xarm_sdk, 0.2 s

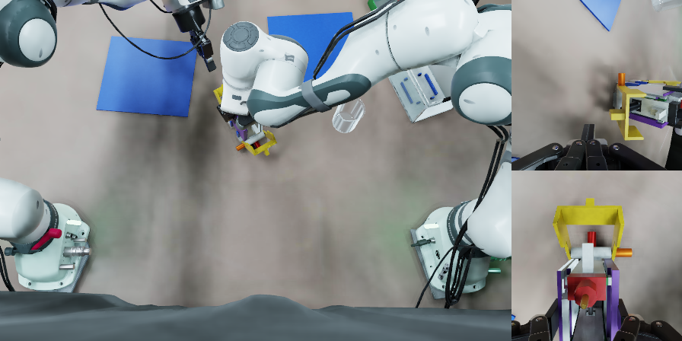R 308 29 97, 0 0 -100, -52 85 0, 61. L 462 124 78, -61 -38 -70, -59 -37 71, 0. Camera -172 1 1146, 29 0 -96, 1 -100 1
right.set_servo_cartesian([307.6, 28.8, 97.1, -180.0, 0.1, -148.6])
right.set_gripper_position(584)
left.set_servo_cartesian([462.2, 124.4, 78.5, 134.5, 0.1, -58.1])
left.set_gripper_position(0)

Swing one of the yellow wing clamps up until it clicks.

right.set_servo_cartesian([307.9, 29.1, 97.1, -180.1, 0.0, -148.6])
right.set_gripper_position(197)
left.set_servo_cartesian([453.3, 119.5, 72.0, 134.7, 0.2, -58.0])
left.set_gripper_position(1)
